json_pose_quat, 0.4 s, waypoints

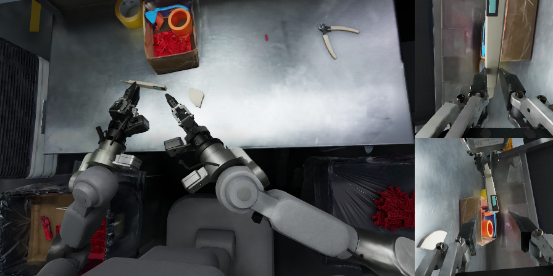R 466 14 178, 72 62 -31, 33 9 94, 45. L 522 134 149, 94 -14 -31, -33 -9 -94, 17. Camera 301 -206 781, 11 20 -97, 2 -98 -20
{"right": {"position": [0.466, 0.014, 0.178], "rotation": [0.206, 0.389, 0.709, 0.551], "gripper": 0.045}, "left": {"position": [0.522, 0.134, 0.149], "rotation": [0.350, -0.571, 0.574, -0.470], "gripper": 0.017}}

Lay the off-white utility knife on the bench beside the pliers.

{"right": {"position": [0.506, 0.054, 0.164], "rotation": [0.205, 0.389, 0.713, 0.546], "gripper": 0.044}, "left": {"rotation": [0.350, -0.570, 0.576, -0.470], "gripper": 0.000}}
